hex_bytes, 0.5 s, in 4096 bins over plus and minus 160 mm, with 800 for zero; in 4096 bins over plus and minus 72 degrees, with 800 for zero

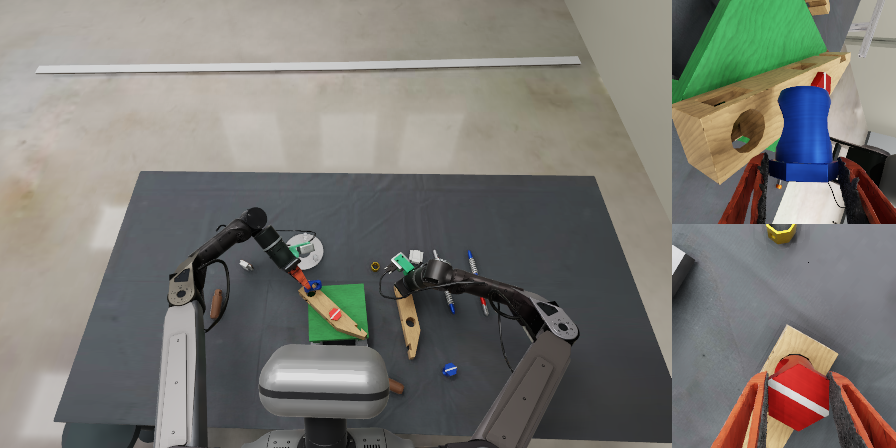R 195 1115 422, -20 94 28, 80 -1 60, 32. L -107 1031 390, 58 58 -58, 35 -81 -46, 36. Camera 1212, -1 87 50, 100 2 0

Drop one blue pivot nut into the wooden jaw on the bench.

800800800800800800FFF83B7FB7F77FF8037FCFFF
